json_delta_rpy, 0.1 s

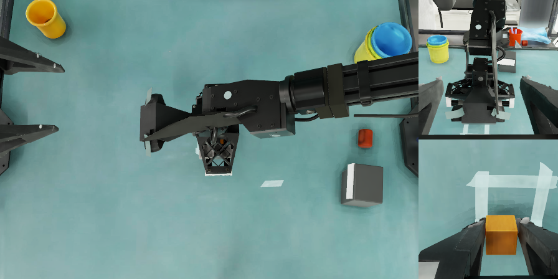R 7 -17 28, 1 -4 -100, 100 0 1, 24. L 1 184 293, -1 -100 -7, -100 0 4, 67. Camera -131 7 668, 21 -1 -98, -1 -100 1

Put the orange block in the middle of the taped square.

{"right": {"position": {"x": 0.6, "y": 0.7, "z": -0.3}, "grip": 0.00}}
